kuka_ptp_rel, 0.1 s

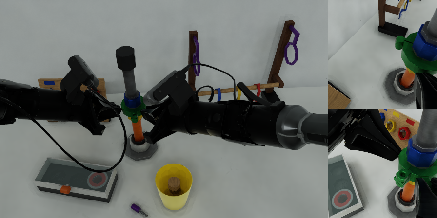R joints 38 116 -73 -49 -17 41, 414 76 160, 57 69 -44, 77 -64 1, 10. L joints 1 107 -66 -73 49 108, 429 152 154, 43 -69 -59, -85 -52 -1, 0. Camera 10 33 579, 70 2 -71, -1 -100 -4

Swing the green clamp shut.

R: PTP_REL {A1 0.02, A2 -0.03, A3 0.03, A4 -0.13, A5 -0.33, A6 0.14}
R: GRIP(0.0)
L: PTP_REL {A1 -0.01, A2 0.01, A3 0.02, A4 -0.01, A5 -0.01, A6 0.05}
